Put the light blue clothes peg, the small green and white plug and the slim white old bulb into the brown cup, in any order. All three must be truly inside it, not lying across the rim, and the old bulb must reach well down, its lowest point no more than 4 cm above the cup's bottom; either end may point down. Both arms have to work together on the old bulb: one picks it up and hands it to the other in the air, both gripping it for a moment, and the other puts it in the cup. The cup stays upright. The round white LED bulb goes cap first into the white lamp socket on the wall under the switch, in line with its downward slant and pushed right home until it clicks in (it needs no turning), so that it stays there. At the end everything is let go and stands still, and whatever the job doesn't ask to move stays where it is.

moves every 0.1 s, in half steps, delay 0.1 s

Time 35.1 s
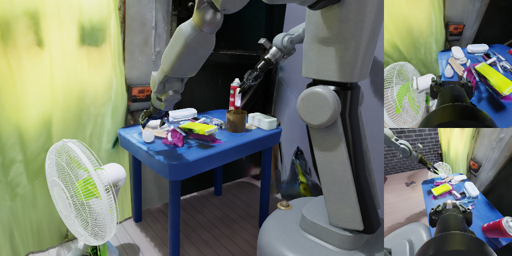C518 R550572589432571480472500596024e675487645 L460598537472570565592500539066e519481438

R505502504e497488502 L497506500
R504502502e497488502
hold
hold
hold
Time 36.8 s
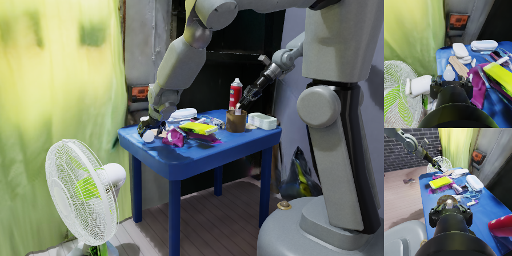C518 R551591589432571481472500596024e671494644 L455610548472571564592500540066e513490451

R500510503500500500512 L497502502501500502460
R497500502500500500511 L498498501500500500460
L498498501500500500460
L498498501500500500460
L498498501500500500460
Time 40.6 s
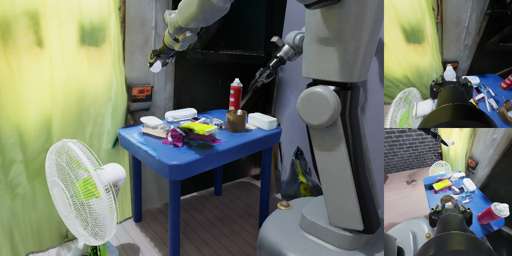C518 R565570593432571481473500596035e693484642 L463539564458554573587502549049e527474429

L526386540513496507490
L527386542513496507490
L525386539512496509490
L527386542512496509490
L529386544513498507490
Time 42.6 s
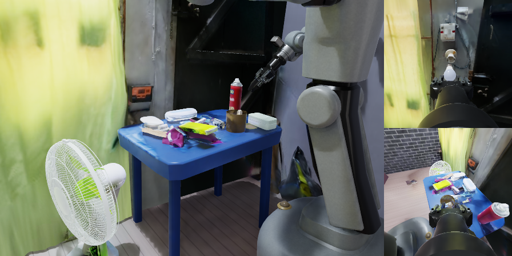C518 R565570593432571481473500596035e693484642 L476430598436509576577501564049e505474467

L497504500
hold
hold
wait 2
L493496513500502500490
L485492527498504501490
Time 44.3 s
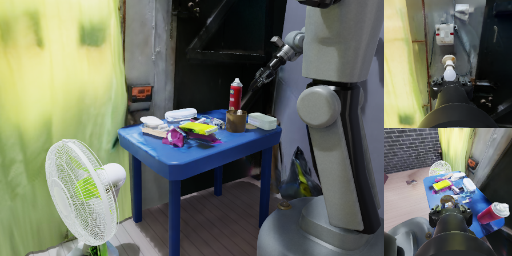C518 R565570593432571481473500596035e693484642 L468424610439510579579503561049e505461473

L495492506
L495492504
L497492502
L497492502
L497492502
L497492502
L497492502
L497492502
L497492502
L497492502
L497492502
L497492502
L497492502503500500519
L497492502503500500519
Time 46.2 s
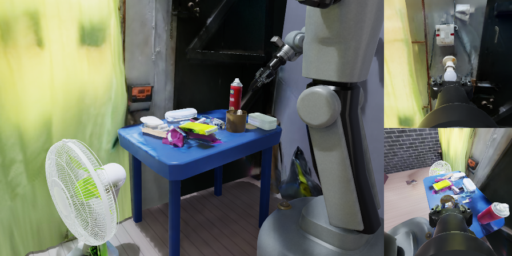C518 R565570593432571481473500596035e693484642 L467423611439510579579503561067e505461473

L513498485
L526496468
L533492454
L531492456e513488455
L529494462e513484457
L521496469
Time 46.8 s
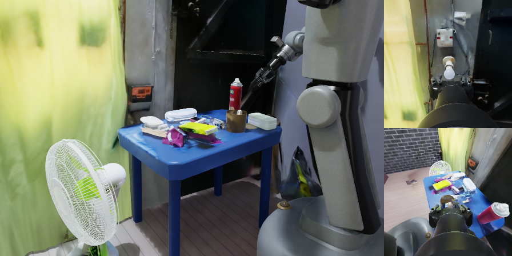C518 R565570593432571481473500596035e693484642 L474421602439509579579503561067e507460466

L516500478
L513498480
L511498481
L509496483e510484477
L509496485e512482476
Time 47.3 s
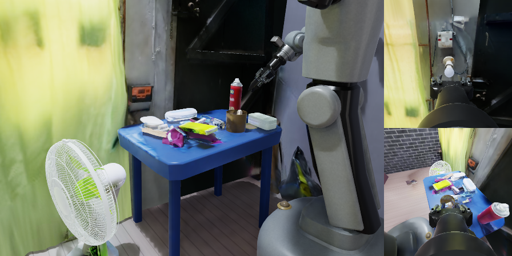C518 R565570593432571481473500596035e693484642 L478421598439510579579503561067e508459462

L505500486
L506504488
L505498486
L504498492
L501498494e505492491
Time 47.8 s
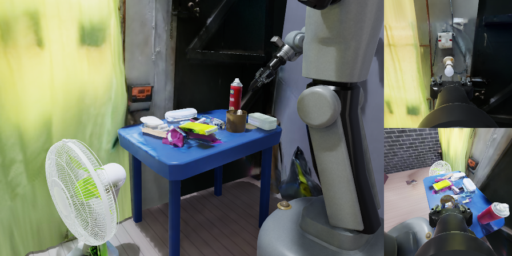C518 R565570593432571481473500596035e693484642 L479421596439510579579503561067e510457459

L499500496e505492491
L498500497
hold
hold
hold
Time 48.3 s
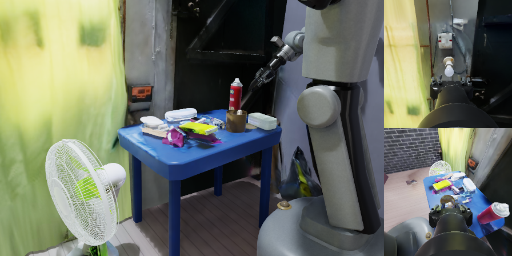C518 R565570593432571481473500596035e693484642 L479421596439509579579504561067e510456458

hold
hold
hold
hold
hold
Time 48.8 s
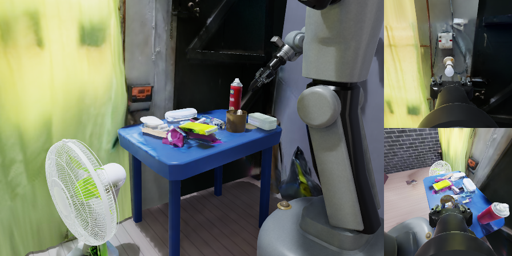C518 R565570593432571481473500596035e693484642 L479421596439510579579503561067e510456458

hold
hold
hold
hold
hold
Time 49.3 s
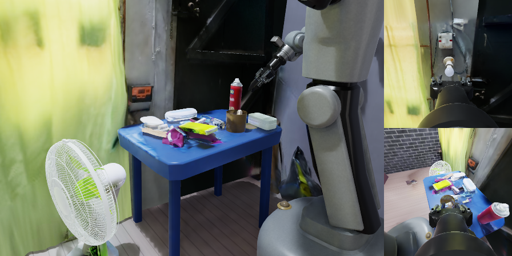C518 R565570593432571481473500596035e693484642 L479421596439510579579503561067e510456458

done
